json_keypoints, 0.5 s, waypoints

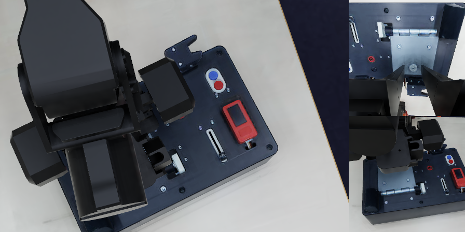R 265 -8 114, 0 1 -100, 18 -98 -1, 29. Camera 405 27 764, -21 6 -98, 28 96 0
{"arm": {"points": [265.3, -9.1, 233.5, 261.0, 16.4, 113.8, 269.7, -31.4, 113.2]}}

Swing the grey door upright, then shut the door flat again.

{"arm": {"points": [266.0, -9.0, 220.6, 262.4, 12.3, 100.7, 269.6, -29.2, 100.5]}}
